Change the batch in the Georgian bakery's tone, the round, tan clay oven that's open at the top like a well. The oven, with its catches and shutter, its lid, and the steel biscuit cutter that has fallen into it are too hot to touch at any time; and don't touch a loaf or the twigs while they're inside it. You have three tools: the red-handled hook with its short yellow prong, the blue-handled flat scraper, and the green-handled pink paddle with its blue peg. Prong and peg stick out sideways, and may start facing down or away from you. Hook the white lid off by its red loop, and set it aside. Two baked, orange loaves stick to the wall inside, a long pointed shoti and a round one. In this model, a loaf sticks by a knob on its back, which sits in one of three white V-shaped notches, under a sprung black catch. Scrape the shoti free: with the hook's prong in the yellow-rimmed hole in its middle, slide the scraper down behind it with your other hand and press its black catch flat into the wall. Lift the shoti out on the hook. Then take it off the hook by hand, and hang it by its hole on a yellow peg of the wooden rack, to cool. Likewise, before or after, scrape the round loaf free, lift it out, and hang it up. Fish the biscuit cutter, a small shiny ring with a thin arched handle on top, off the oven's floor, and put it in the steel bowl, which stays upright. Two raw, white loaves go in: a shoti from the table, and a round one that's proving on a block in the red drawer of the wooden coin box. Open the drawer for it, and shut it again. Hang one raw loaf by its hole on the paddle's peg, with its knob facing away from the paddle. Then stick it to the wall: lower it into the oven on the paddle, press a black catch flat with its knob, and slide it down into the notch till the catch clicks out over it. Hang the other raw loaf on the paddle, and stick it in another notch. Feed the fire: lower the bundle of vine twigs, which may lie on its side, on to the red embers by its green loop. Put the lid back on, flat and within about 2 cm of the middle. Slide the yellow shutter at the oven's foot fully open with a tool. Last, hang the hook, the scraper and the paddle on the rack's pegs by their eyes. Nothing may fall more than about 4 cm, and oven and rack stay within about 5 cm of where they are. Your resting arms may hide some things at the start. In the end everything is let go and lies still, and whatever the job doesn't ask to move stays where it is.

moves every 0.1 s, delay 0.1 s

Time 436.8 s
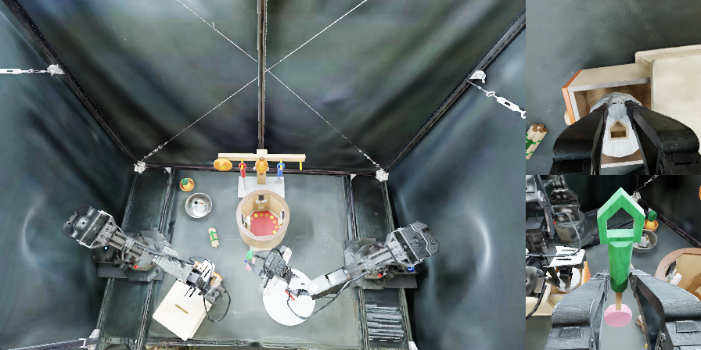C565 R494730286420535549553500585017 L453784271517598489441501419016

L506467509
L505479506
L504488503
L501497501
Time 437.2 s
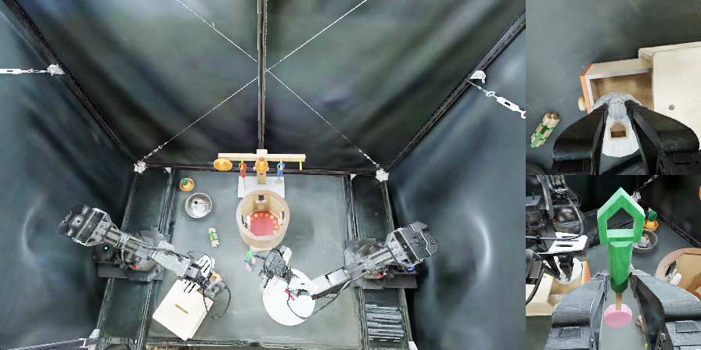C565 R494730286420535549553500585017 L454777273517598490441502419016

L499501501501500499490
L499503502
L498504502
L498502501
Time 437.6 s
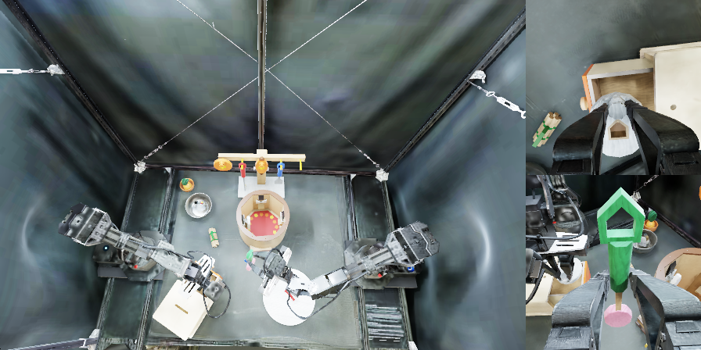C565 R494730286420535549553500585017 L455777273518598490441503419016

L498501501
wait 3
L500498501497500499490
L501495502495500497490
L507490507491501492490
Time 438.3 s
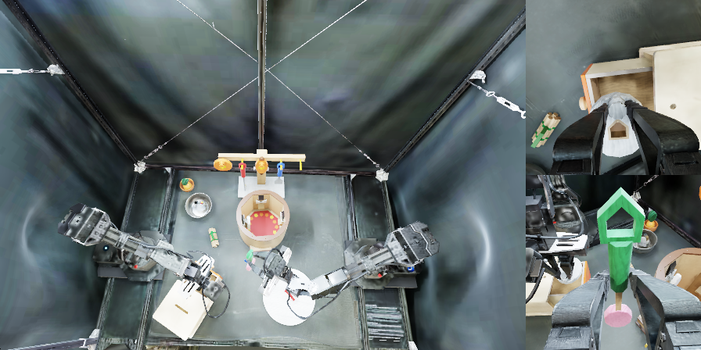C565 R494730286420535549553500585017 L454777273519597488441501420016

L512487510488501488490
L516484512486501485490
L517484513485500484490
L517485513485501483490
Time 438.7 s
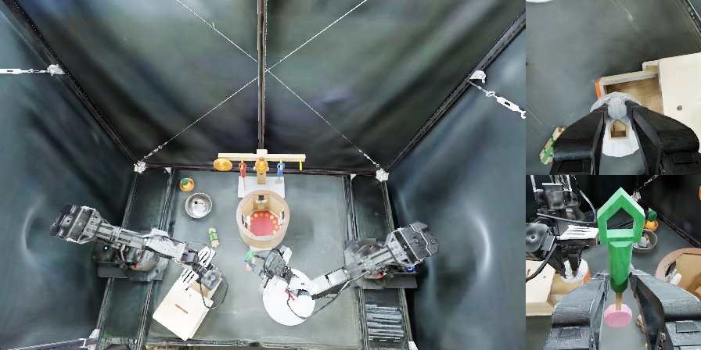C565 R494730286420535549553500585017 L459771277534590472438499422016

L517486513485500482490
L517487513486499482490
L518487514486498482490
L517490513486498483490
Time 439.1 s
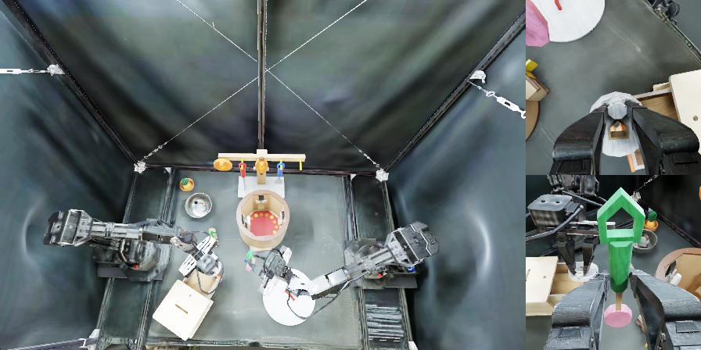C565 R494730286420535549553500585017 L465766282551575458436501423016

L516491513485497483490
L515490512485497483490
L514489512485497483490
L512489511485497483490
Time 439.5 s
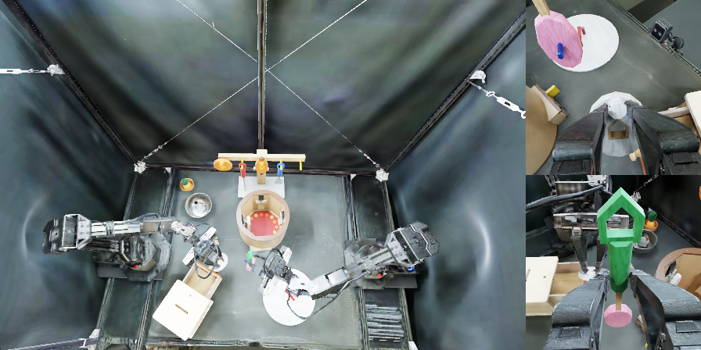C565 R494730286420535549553500585017 L471762287566555449437504423016

L512489511484497482490
L511489511484497482490
L510489511485497482490
L509488511485496482490
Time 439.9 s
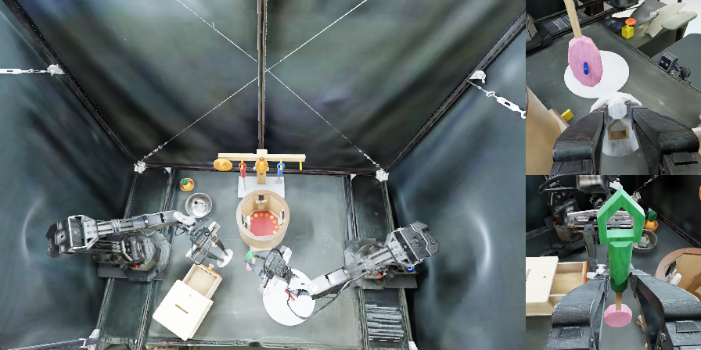C565 R494730286420535549553500585017 L474759291576531444439506421016

L507488511485496481490
L506487511485496481490
L505488512486496481490
L504489511487496483490
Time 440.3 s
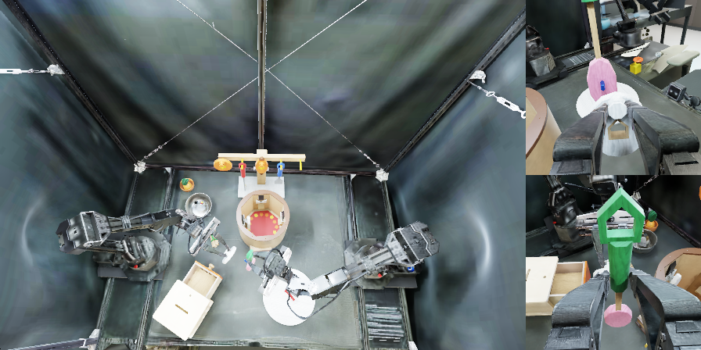C565 R494730286420535549553500585017 L477755294582505443443507418016

L503491511488496484490
L508490504491497488490
L511492499494498492490
L511493494496500495490
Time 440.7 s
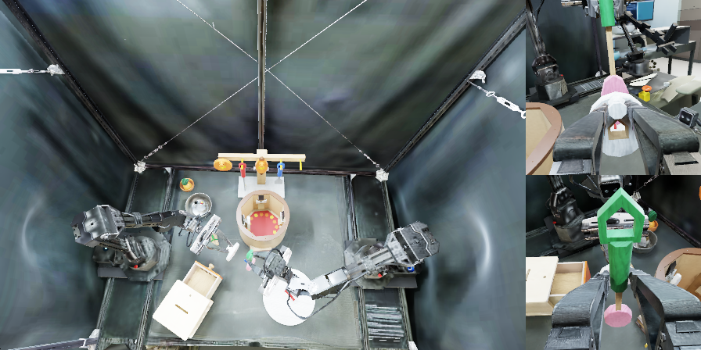C565 R494730286420535549553500585017 L479752296584488447447506415016

L510494491498501496490
L509495493498501497490
L509496493499501498490
L509497494
